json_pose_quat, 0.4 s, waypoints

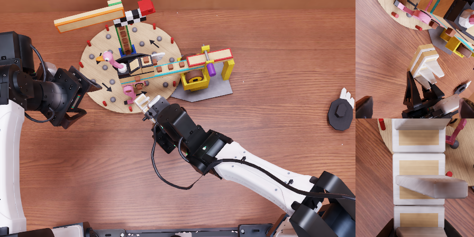R 303 52 122, 54 44 -72, 69 -72 7, 31. L 311 206 267, 27 -48 -83, 65 -55 53, 68. Camera 48 24 895, 32 -2 -95, -3 -100 1
{"right": {"position": [0.303, 0.052, 0.122], "rotation": [0.108, -0.855, -0.358, -0.359], "gripper": 0.031}, "left": {"position": [0.311, 0.206, 0.267], "rotation": [0.287, 0.880, 0.378, 0.031], "gripper": 0.068}}

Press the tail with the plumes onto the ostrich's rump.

{"right": {"position": [0.324, 0.100, 0.156], "rotation": [0.125, -0.758, -0.432, -0.473], "gripper": 0.000}, "left": {"position": [0.311, 0.196, 0.270], "rotation": [0.304, 0.881, 0.361, 0.034]}}
